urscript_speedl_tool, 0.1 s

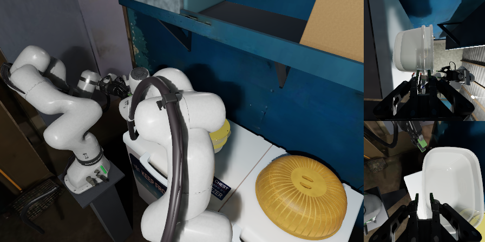R -201 784 891, -12 90 42, 87 -11 49, 37. L -297 862 1085, 89 10 -44, 7 -100 -7, 28. Camera 1014, 0 70 71, 100 0 0

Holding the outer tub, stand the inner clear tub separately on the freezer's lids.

speedl(in_tool([0.007, -0.002, 0.014, 0.00, 0.00, 0.00]), a=5) # right
rq_move(154) # right
speedl(in_tool([-0.001, -0.006, 0.000, -0.04, -0.01, 0.01]), a=5) # left
rq_move(177) # left
